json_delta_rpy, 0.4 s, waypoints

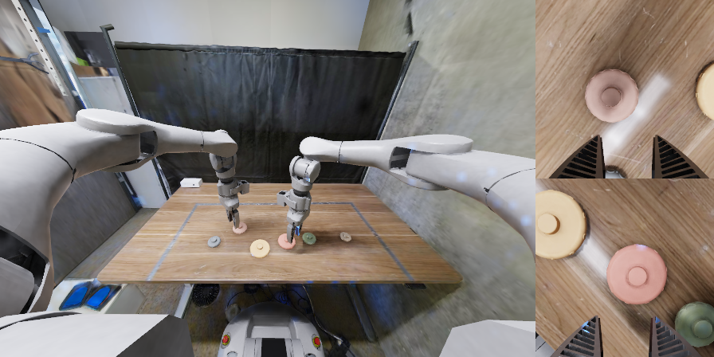R 333 -87 94, 0 0 -100, 75 -66 0, 49. L 409 196 95, 0 0 -100, -75 -66 0, 49. Base. Camera -117 29 643, 87 0 -49, 1 -100 1

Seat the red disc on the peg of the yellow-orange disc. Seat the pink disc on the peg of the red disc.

{"right": {"position": {"x": -0.2, "y": 0.0, "z": 0.0}, "rotation": {"roll": -0.1, "pitch": 0.2, "yaw": 0.1}}, "left": {"position": {"x": 0.2, "y": 0.3, "z": 0.0}, "rotation": {"roll": -0.2, "pitch": 0.0, "yaw": -0.1}}, "base": {"forward": 20.2, "left": 0.6, "turn_left": 0.0}}
